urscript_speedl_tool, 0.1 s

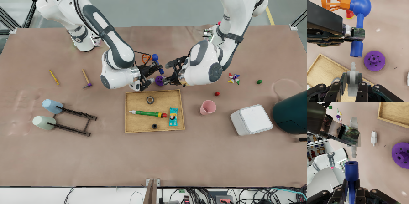R 20 740 490, 71 47 53, -51 86 -8, 14. L 60 752 410, -46 82 34, 82 24 53, 21. Camera 933, -2 94 34, 100 2 0

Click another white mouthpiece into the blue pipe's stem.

speedl(in_tool([0.000, 0.000, 0.000, 0.00, 0.00, 0.00]), a=5) # right
rq_move(255) # right
speedl(in_tool([0.000, 0.000, 0.000, 0.00, 0.00, 0.00]), a=5) # left
rq_move(255) # left
